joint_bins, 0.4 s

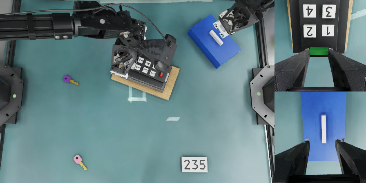R joints -41 -22 41 -1 57 14, 182 -257 141, 16 18 -97, 58 -81 -5, 34. L joints 12 20 -2 -1 69 33, 93 18 102, 0 -4 -100, -94 35 -1, 23. Camera -149 -7 769, 21 1 -98, 0 -100 -1

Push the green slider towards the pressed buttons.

128 128 128 128 128 128 134 128 129 128 127 128 129 175
